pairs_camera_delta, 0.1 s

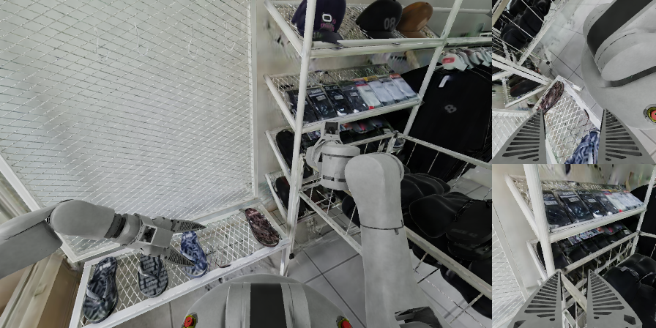R 265 -48 716, 24 -15 96, 97 9 -23, 47. L -158 258 632, 61 44 65, -22 89 -40, 101. Base. Camera 814, -4 -86 -51

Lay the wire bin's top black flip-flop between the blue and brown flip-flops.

R: position x=+0 y=+0 z=+0 grip=+1 | L: position x=+0 y=+0 z=+0 grip=+1 | base forward=-2 left=+1 turn_left=-1.2
